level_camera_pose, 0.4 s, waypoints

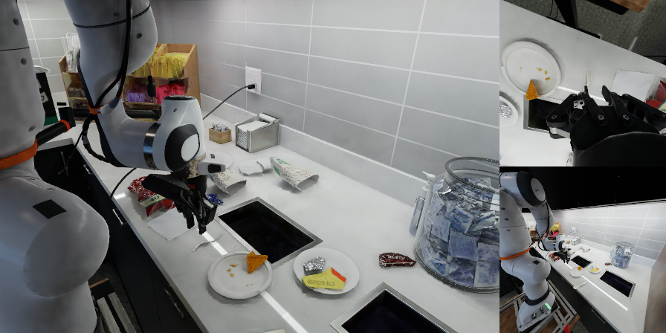R -139 515 693, 2 100 3, -81 0 59, 39. Camera 574, 0 44 90, 100 0 0
R465629423502600503419500559039

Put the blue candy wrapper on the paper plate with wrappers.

R463628468505599514441492580062
